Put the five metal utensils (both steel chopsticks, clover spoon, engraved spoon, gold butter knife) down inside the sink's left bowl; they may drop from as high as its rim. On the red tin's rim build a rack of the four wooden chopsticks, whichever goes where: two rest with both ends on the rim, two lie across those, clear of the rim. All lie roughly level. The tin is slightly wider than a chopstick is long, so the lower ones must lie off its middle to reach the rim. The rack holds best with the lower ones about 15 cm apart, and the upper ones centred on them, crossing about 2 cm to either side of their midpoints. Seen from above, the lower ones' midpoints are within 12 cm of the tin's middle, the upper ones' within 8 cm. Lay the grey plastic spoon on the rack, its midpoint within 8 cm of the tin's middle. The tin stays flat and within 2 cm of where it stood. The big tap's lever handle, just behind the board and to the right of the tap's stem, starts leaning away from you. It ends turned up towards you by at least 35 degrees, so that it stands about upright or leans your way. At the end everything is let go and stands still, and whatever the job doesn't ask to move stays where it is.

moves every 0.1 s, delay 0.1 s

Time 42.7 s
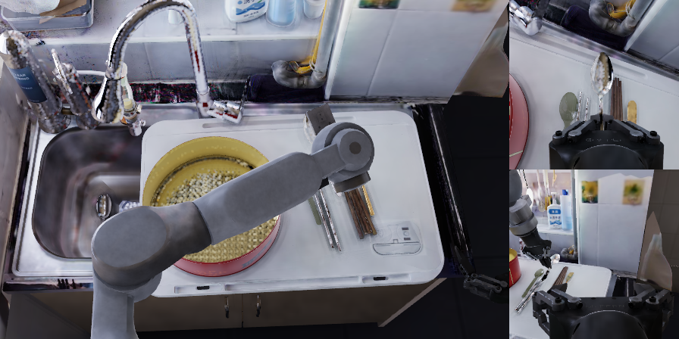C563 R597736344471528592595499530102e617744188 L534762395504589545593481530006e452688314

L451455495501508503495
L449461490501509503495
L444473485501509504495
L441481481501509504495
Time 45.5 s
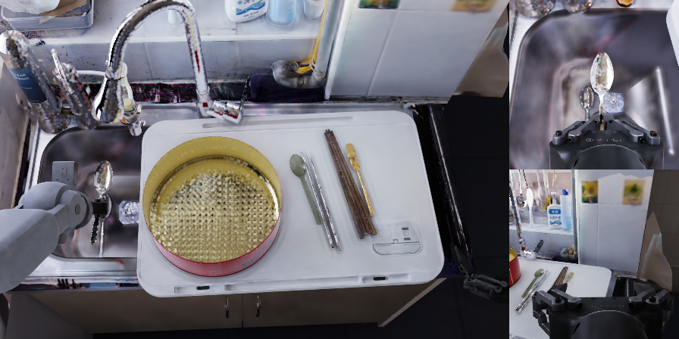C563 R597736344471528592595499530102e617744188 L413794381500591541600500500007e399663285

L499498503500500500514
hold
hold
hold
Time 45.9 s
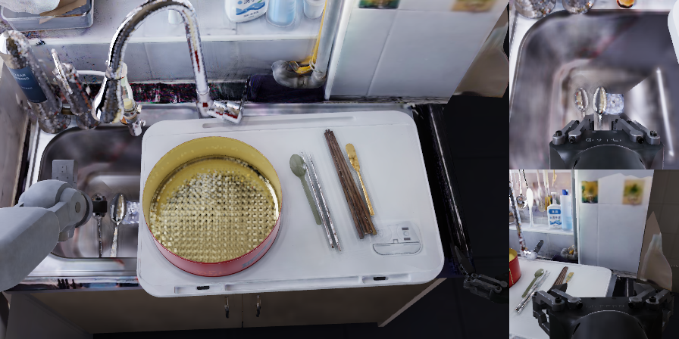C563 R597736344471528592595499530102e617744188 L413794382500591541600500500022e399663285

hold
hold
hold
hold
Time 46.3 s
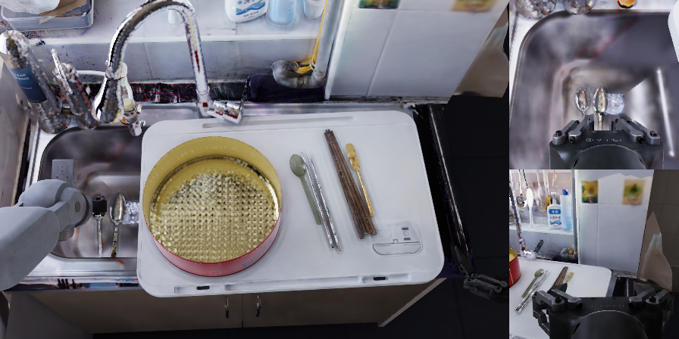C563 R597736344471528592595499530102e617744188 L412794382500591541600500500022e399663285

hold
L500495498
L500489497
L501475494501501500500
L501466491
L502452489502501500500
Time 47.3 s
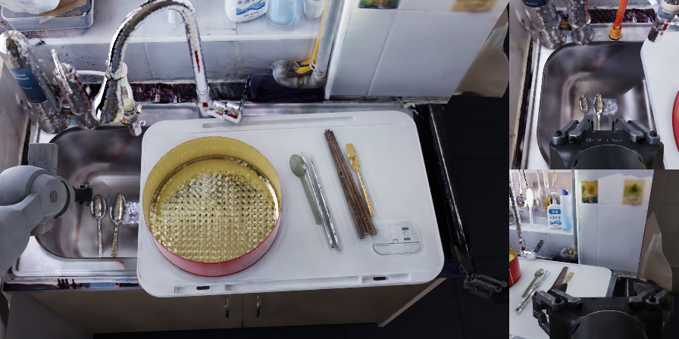C563 R597736344471528592595499530102e617744188 L413762376501590544600500498025e392648267

L524445478501505500500
L541465475500506500500
L555480476500508500500
L565494480498506500500e531469511
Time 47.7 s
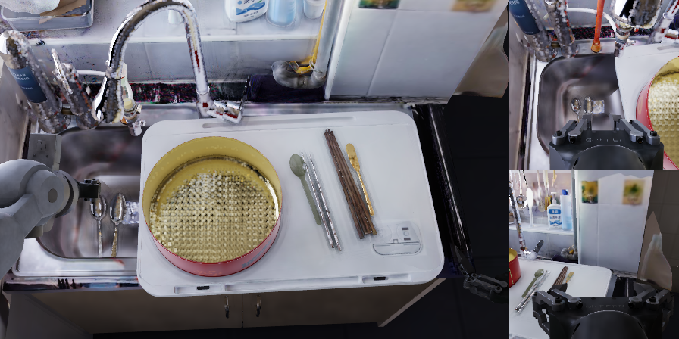C563 R597736344471528592595499530102e617744188 L426743368503589546600501492028e395636258

L566496490e541467522
L564499497499499501500
L564503500498497500500
L565501505499496501500
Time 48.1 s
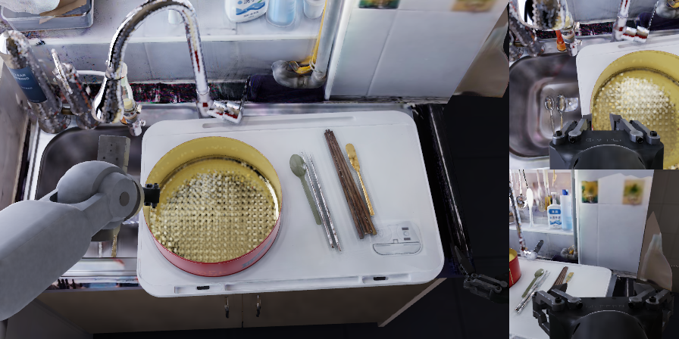C563 R597736344471528592595499530102e617744188 L453742366504590544600500491028e408628267

L563500508500495501500e510527541
L564499510500495500500e477575552
L566500510499494497500
L569498511500493497500
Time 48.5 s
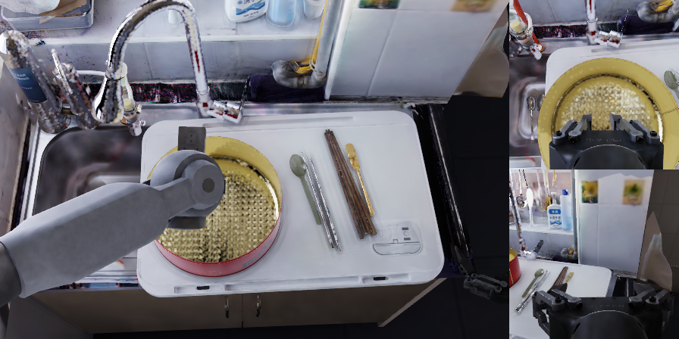C563 R597736344471528592595499530102e617744188 L478742370498590543600502499028e413641285

L569498510500493498500
L568502509499494498500
L565505510499494499500
L560515509500493499500
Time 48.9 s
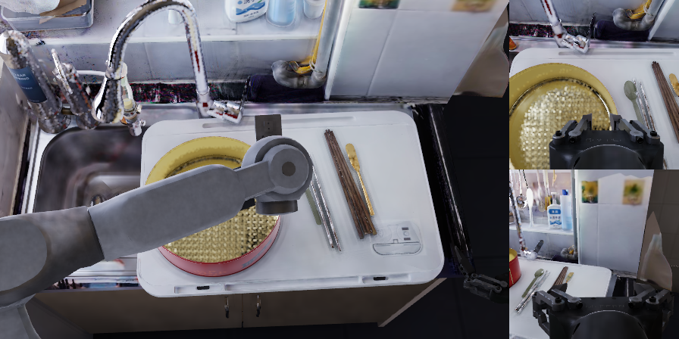C563 R597736344471528592595499530102e617744188 L506743374496591542600501508028e427662304

L558522507500492499500
L545535504499492500500e551538516
L536544502499493500500e542546511
L523544499498495500500
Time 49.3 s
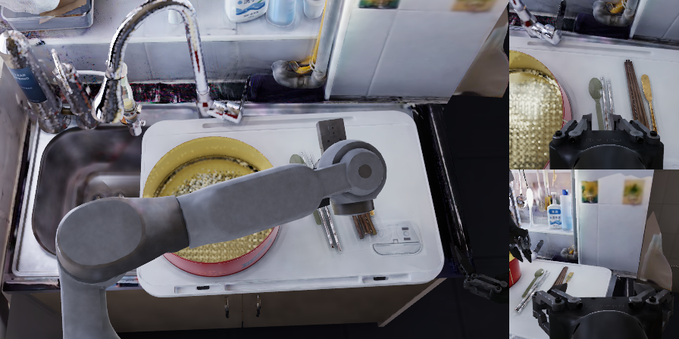C563 R597736344471528592595499530102e617744188 L529754377493591541599500517028e449672313

L515535500500497500500
L503524503
L499518500
L499507502
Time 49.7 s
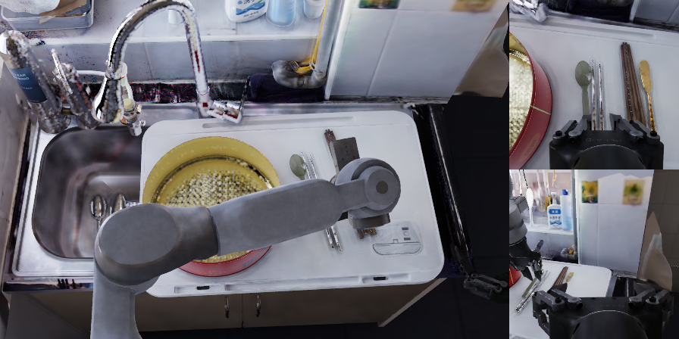C563 R597736344471528592595499530102e617744188 L535767377491591540598500520028e457682315

L499503501e500506500
Le499505500
hold
hold
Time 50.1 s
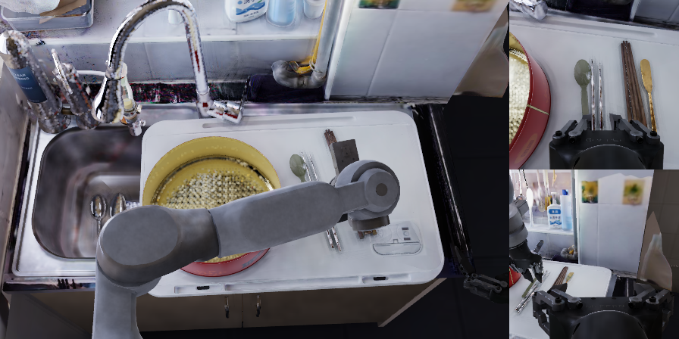C563 R597736344471528592595499530102e617744188 L535768377491591541598500521028e457684315

L498500501
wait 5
L499503503
L499507506
L499510505
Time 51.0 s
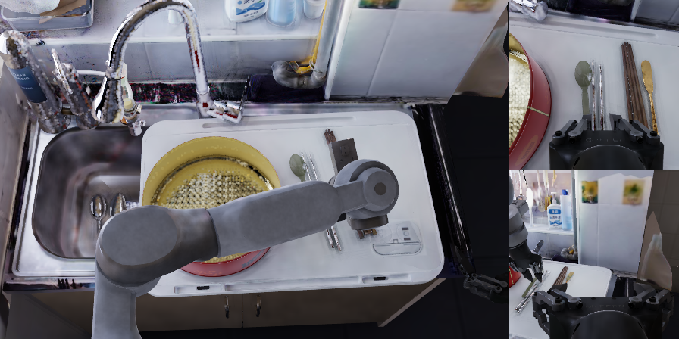C563 R597736344471528592595499530102e617744188 L534769378491591541598500521028e457684315

L500510503
L501509500
L501508500
L501505500
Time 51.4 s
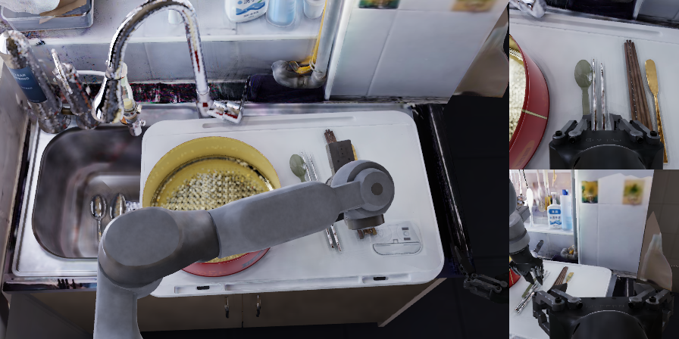C563 R597736344471528592595499530102e617744188 L533772379491591541598500521028e457686315

L501502500
L501501500500500500472
L501501500500500500472
L501501500500500500482
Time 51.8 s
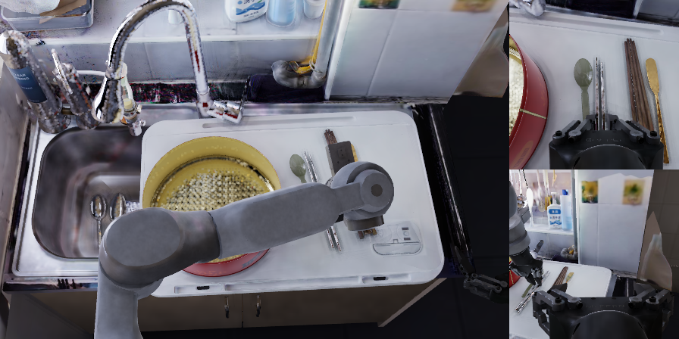C563 R597736344471528592595499530102e617744188 L534773379491591541598500521014e457686315

L501500500500500500490
L501500500500500500490
L500500500500500500490
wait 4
L500494500
L500488500
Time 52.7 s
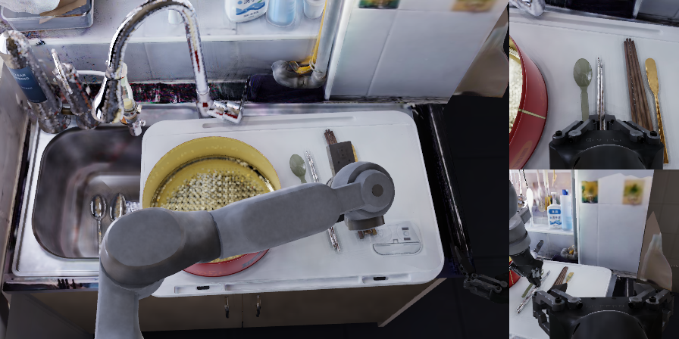C563 R597736344471528592595499530102e617744188 L534773379491591541598500521011e457686315

L495473501
L491461501500502500490
L479450504501504499490
L470445503501506499490
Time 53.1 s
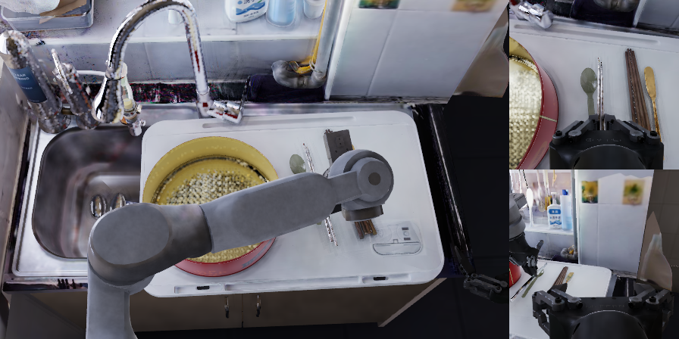C563 R597736344471528592595499530102e617744188 L530762379492591540598500519011e452681314

L456452501501507500490
L451460496501508500490
L442476491501507500490
L440484489502508500490
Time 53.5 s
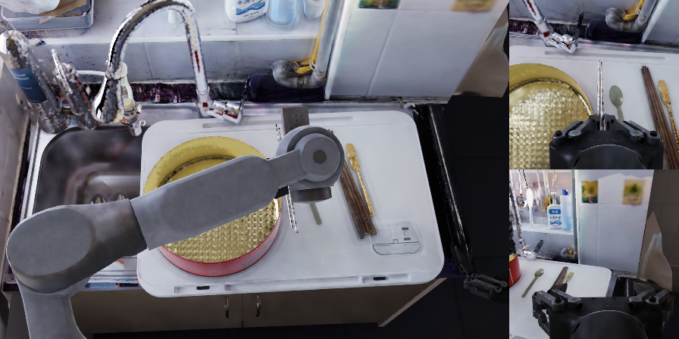C563 R597736344471528592595499530102e617744188 L511744378496591542599500511011e431672308

L438494486501508500490
L438497486501507500490
L438500486501507501490
L438499486501507501490e449495455
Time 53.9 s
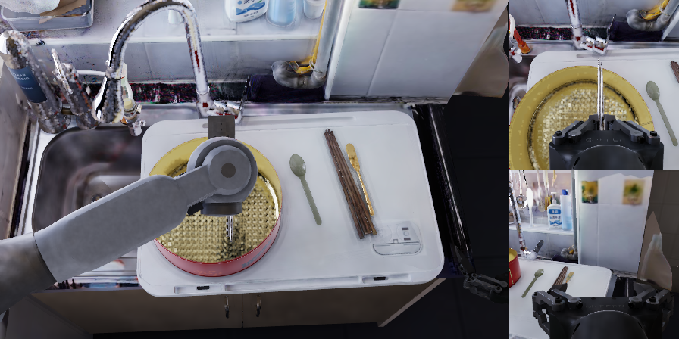C563 R597736344471528592595499530102e617744188 L484742373500590543600500501011e406672293

L437499487501507500490e453494450
L435498488501507500490
L435500489500505500490
L436500492501504500490
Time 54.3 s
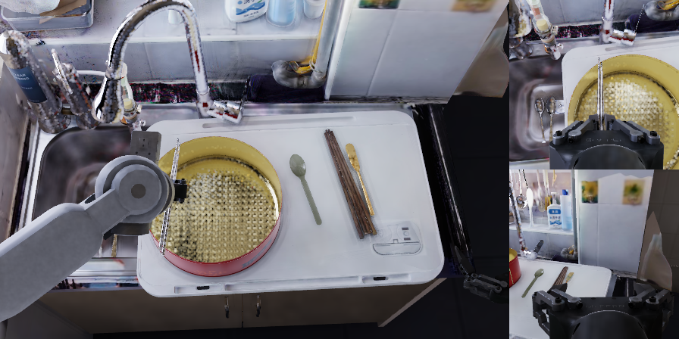C563 R597736344471528592595499530102e617744188 L458742367505590544600499491011e389669273

L428499497e500423450
L417502499e505437455
L414505511501495501490e503465471
L419509521501491501490
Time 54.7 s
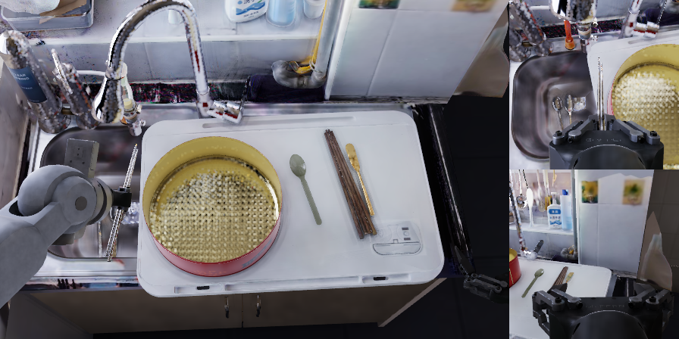C563 R597736344471528592595499530102e617744188 L434743366506589544599499487011e387648258

L445529524500493501490
L461544527500494501490
L478557523498496500490e520504541
L487558524498497500490e525506546
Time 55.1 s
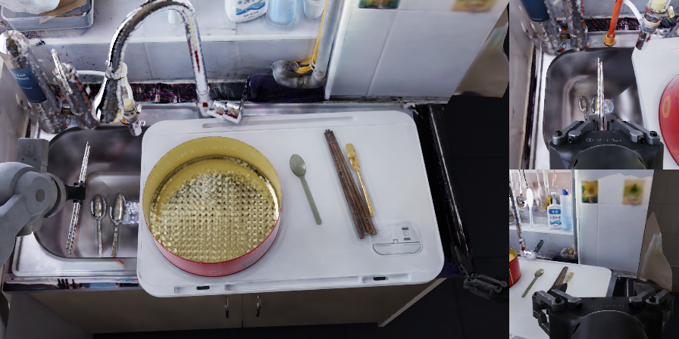C563 R597736344471528592595499530102e617744188 L413755373502589545600500495011e388650260

L491561521498498502490
L492562520
L497551518499499500490
L496541516499498500490
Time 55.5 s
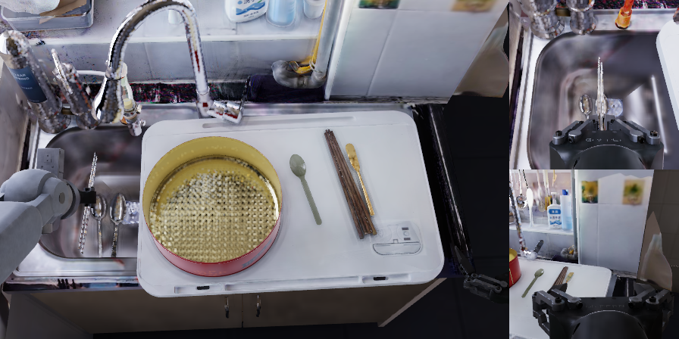C563 R597736344471528592595499530102e617744188 L410783382501591542600500498011e397657280

L496525514
L497516509
L498506505500500501514e507502507
L501500503500500500512e506498505
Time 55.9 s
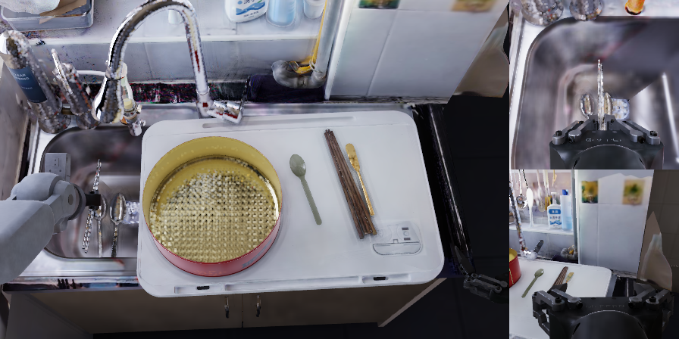C563 R597736344471528592595499530102e617744188 L409794385500591541600500500011e400664287

L500497503500500500510
L498498502
L500498502
hold
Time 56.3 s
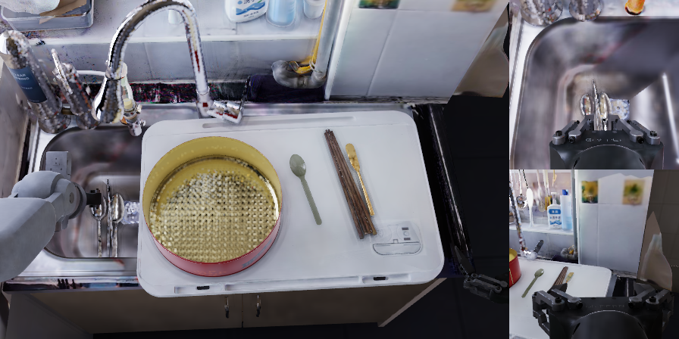C563 R597736344471528592595499530102e617744188 L409794386500591541600500500021e402663288

hold
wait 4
L501494498
L501488496
L501475491501500500500
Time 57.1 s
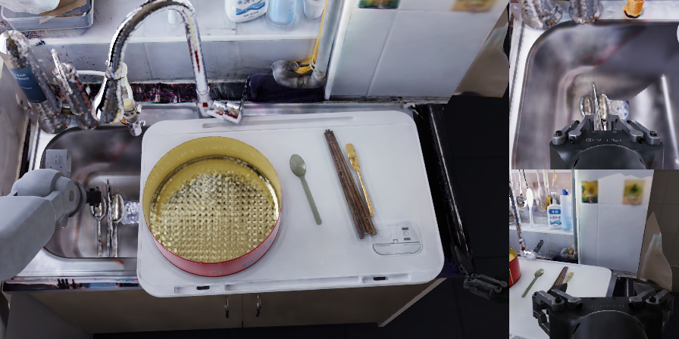C563 R597736344471528592595499530102e617744188 L409793386500591541600500500021e402663288

L500466485
L503452482502502500500
L504444479
L507440476501502499492
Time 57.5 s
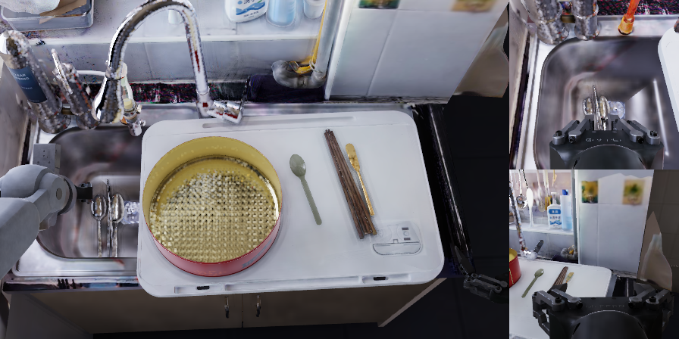C563 R597736344471528592595499530102e617744188 L409774381500590544600501499021e397652276

L509439476502502499492e493465459
L519445473501504500494e501463464
L530450471500505500500
L548468472500507500500
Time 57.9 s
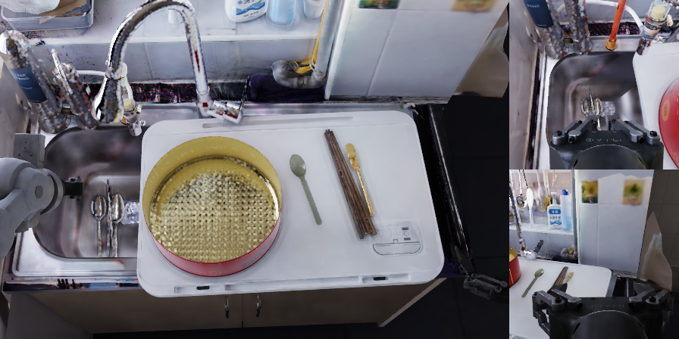C563 R597736344471528592595499530102e617744188 L414749372502589546600500495015e395638261

L559484475499508500500e520472495
L568496482498506498500e531472512
L567498492499502498500
L567503499499500498500
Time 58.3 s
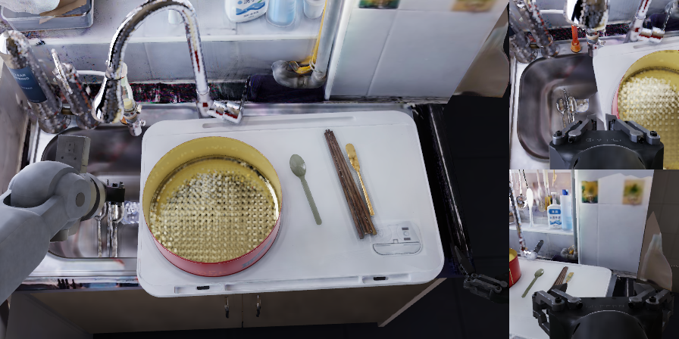C563 R597736344471528592595499530102e617744188 L439741366507589545599498489014e403628260

L568502505499499498500
L566502510499498497500
L565501514499497496500e524509535
L564501516499496497500e495542541
